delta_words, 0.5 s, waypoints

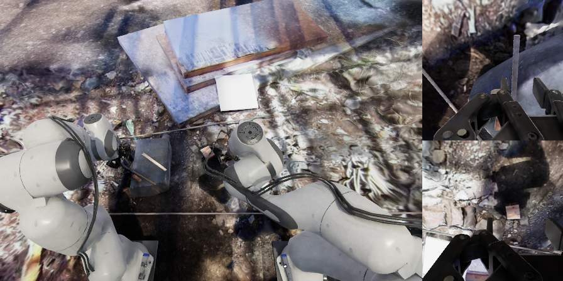R 69 822 491, -6 94 35, -92 8 -38, 65. L -454 1013 573, 3 100 -1, 51 0 86, 36. Camera 1181, -2 82 57, 100 2 0

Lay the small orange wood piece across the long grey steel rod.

R open 1 L down 47 tipaway 0 close 13
